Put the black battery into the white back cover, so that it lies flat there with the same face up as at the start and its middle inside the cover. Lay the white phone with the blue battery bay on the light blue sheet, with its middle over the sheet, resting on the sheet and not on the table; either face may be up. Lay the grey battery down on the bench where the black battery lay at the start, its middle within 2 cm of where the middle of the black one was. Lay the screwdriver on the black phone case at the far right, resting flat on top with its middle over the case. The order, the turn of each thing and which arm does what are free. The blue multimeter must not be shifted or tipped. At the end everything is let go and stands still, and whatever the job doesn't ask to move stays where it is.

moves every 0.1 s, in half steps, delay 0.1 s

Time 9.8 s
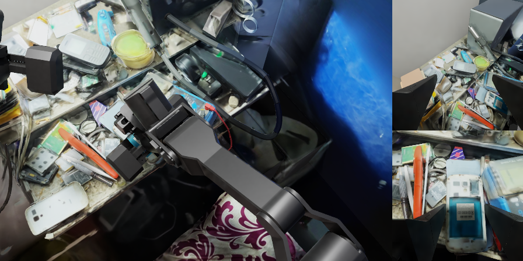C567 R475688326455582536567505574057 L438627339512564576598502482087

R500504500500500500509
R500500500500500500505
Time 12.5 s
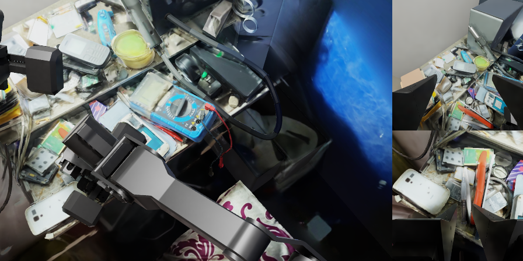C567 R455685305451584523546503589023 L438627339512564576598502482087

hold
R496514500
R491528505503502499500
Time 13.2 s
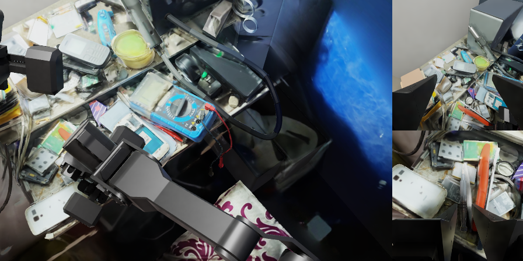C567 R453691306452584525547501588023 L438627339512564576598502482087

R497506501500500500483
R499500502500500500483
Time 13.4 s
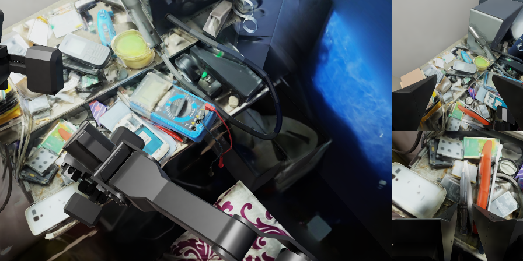C567 R453693306452584525547501588016 L438627339512564576598502482087

hold
hold
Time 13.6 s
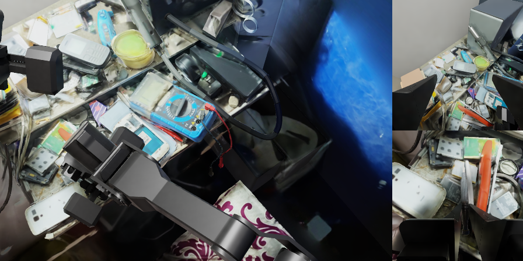C567 R453693306452584525547501588009 L438627339512564576598502482087

hold
hold
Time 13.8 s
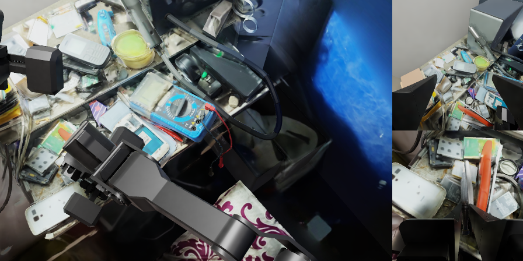C567 R453693306452584525547501588009 L438627339512564576598502482087

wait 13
R501482498
R502466501
R519436505
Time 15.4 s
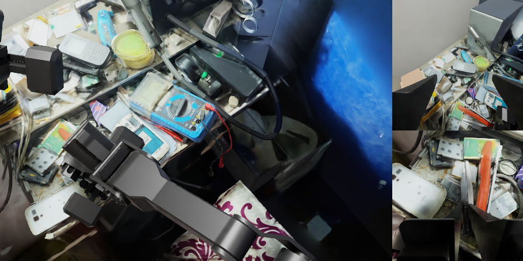C567 R453690306452584525547501588009 L438627339512564576598502482087

R535420509
R566414524500502500500
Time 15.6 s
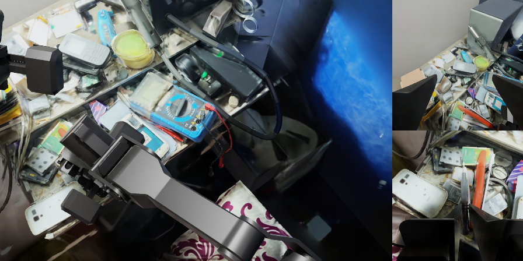C567 R455684307452584524547501588009 L438627339512564576598502482087

R587414534500504500500
R611444552500510500500
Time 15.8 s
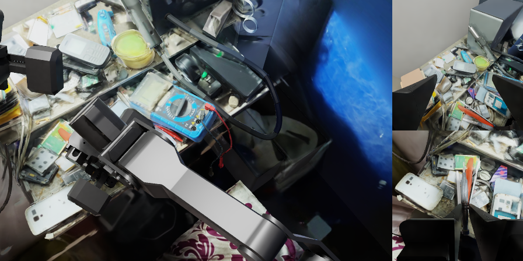C567 R461675310452584525548501588009 L438627339512564576598502482087

R621472565500514500500
R627494569500516500500
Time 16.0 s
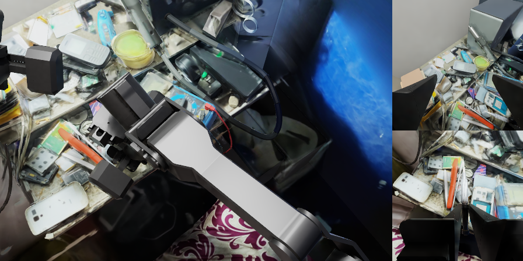C567 R476669317453584527553502585009 L438627339512564576598502482087

R627500571500516500500
R627500571500516500500
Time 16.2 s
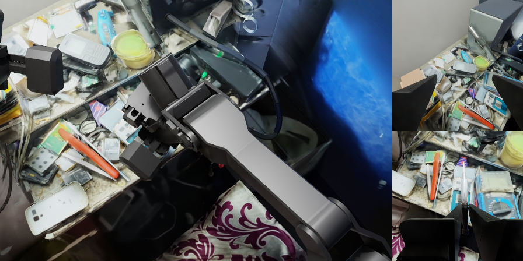C567 R486669323454584529556502583009 L438627339512564576598502482087

R625502571501516498500
R627500571503516499500
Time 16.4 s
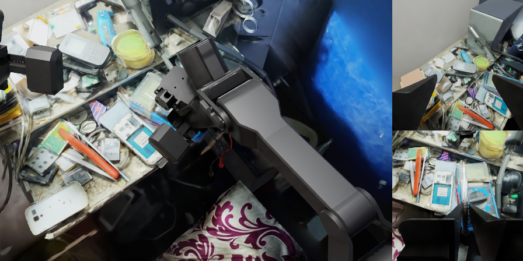C567 R501669332457584533562502578009 L438627339512564576598502482087

R627502571500516500500
R617510568500514500500
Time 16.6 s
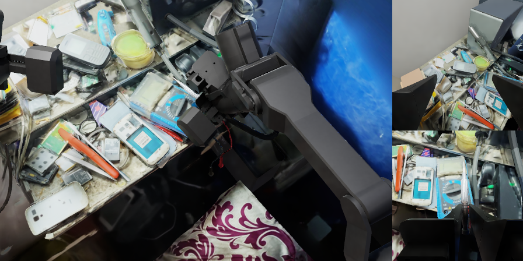C567 R511669338458584535565501576009 L438627339512564576598502482087

R610518569500512500500
R585540562500506500500
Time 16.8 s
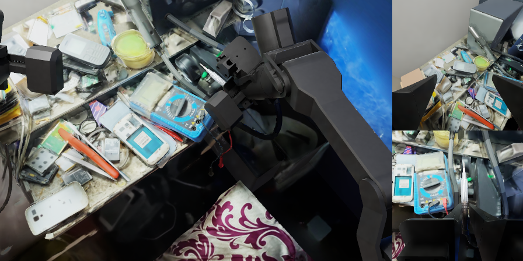C567 R523670345460584537569501572009 L438627339512564576598502482087

R565556560
R522556554
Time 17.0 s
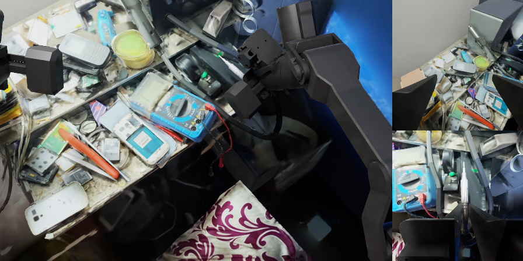C567 R531675351460584538571502571009 L438627339512564576598502482087

R489546549
R472532538
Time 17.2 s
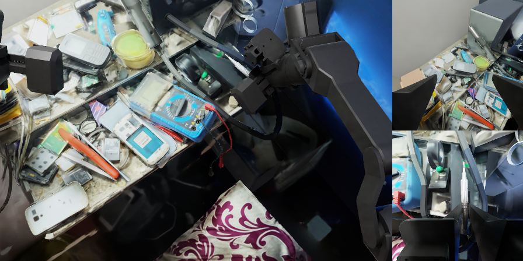C567 R533680356460584537570502571009 L438627339512564576598502482087

R472524532
R484518519
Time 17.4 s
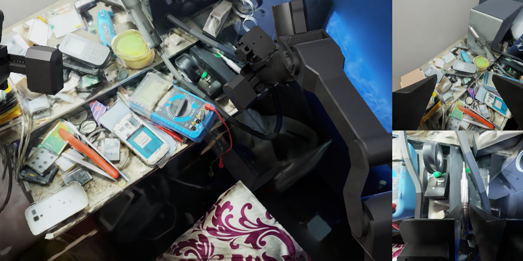C567 R529684359460584537570502572009 L438627339512564576598502482087

R492514510
R499510502500502500512
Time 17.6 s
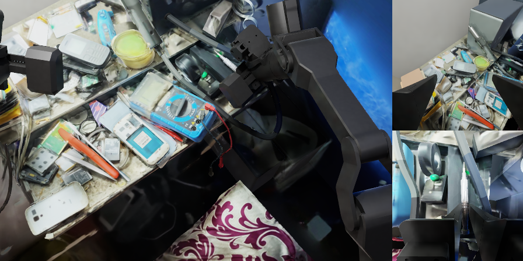C567 R528685361460584537570502571009 L438627339512564576598502482087

R501502503502502501512
R500502500500502500510
